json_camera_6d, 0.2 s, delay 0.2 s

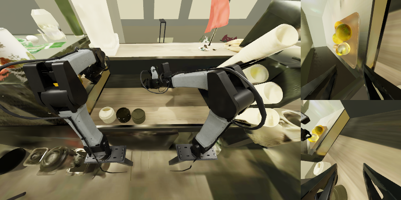R -36 -107 619, -74 2 67, 67 -9 74, 60. L -423 -134 557, -80 31 51, 60 49 63, 60. Camera 553, 0 -65 -76
{"right": {"position": [-0.036, -0.107, 0.619], "rotation": [-0.074, -0.996, -0.048, 0.666, -0.086, 0.741], "gripper": 0.060}, "left": {"position": [-0.423, -0.134, 0.557], "rotation": [0.058, -0.813, 0.579, 0.598, 0.493, 0.633], "gripper": 0.060}}

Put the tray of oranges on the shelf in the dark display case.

{"right": {"position": [-0.036, -0.107, 0.619], "rotation": [-0.074, -0.996, -0.048, 0.666, -0.086, 0.741], "gripper": 0.060}, "left": {"position": [-0.397, -0.122, 0.588], "rotation": [0.075, -0.835, 0.545, 0.728, 0.420, 0.542], "gripper": 0.060}}
